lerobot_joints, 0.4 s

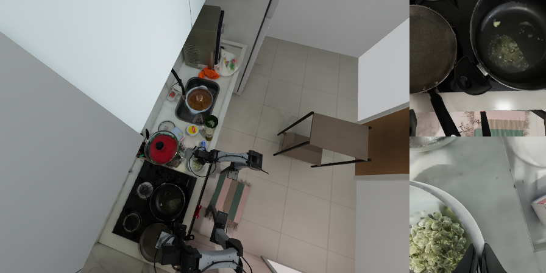R joints 8 74 46 -37 2 24, 293 -198 99, 42 2 -91, -26 -96 -14, 6. L joints 12 78 99 -83 6 11, 282 270 315, 47 -1 -88, -2 -100 1, 98. Camera 203 -42 1222, 9 -28 -95, -95 -31 0
{"right_j1.pos": 7.8, "right_j2.pos": 74.2, "right_j3.pos": 46.2, "right_j4.pos": -37.1, "right_j5.pos": 2.2, "right_j6.pos": 23.9, "right_grip.pos": 6, "left_j1.pos": 12.1, "left_j2.pos": 77.7, "left_j3.pos": 98.6, "left_j4.pos": -83.1, "left_j5.pos": 6.4, "left_j6.pos": 11.0, "left_grip.pos": 100}

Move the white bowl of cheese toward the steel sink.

{"right_j1.pos": 5.5, "right_j2.pos": 74.4, "right_j3.pos": 48.0, "right_j4.pos": -39.5, "right_j5.pos": 2.1, "right_j6.pos": 23.3, "right_grip.pos": 0, "left_j1.pos": 12.1, "left_j2.pos": 77.7, "left_j3.pos": 98.6, "left_j4.pos": -83.1, "left_j5.pos": 6.4, "left_j6.pos": 11.0, "left_grip.pos": 100}
